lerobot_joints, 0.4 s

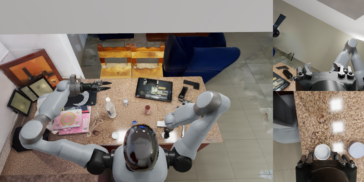R joints -105 -68 39 138 85 -24 -7, 239 -222 12, 0 0 -100, 99 -10 0, 46. L joints 97 26 -47 -88 -120 15 80, 441 178 444, 4 -100 5, -88 -1 47, 68. Camera -150 23 1272, 55 -2 -84, -3 -100 0
{"right_j1.pos": -104.7, "right_j2.pos": -67.6, "right_j3.pos": 38.9, "right_j4.pos": 137.7, "right_j5.pos": 84.6, "right_j6.pos": -23.5, "right_j7.pos": -6.5, "right_grip.pos": 46, "left_j1.pos": 96.8, "left_j2.pos": 25.6, "left_j3.pos": -47.1, "left_j4.pos": -88.3, "left_j5.pos": -119.7, "left_j6.pos": 14.9, "left_j7.pos": 80.0, "left_grip.pos": 67}

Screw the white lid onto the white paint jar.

{"right_j1.pos": -95.9, "right_j2.pos": -67.4, "right_j3.pos": 38.7, "right_j4.pos": 139.2, "right_j5.pos": 84.5, "right_j6.pos": -24.0, "right_j7.pos": -13.3, "right_grip.pos": 1, "left_j1.pos": 96.8, "left_j2.pos": 25.6, "left_j3.pos": -47.1, "left_j4.pos": -88.3, "left_j5.pos": -119.7, "left_j6.pos": 14.9, "left_j7.pos": 80.0, "left_grip.pos": 68}
